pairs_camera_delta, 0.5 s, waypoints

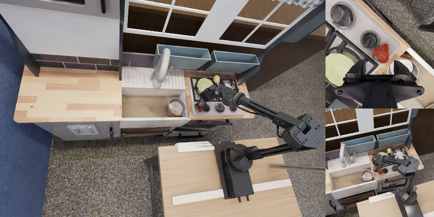R 182 -31 763, -19 23 96, -70 65 -29, 56. Camera 700, 25 -33 -91

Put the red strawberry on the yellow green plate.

position x=-6 y=+17 z=+36 rotation rx=-1.2 ry=+0.8 rz=-0.9
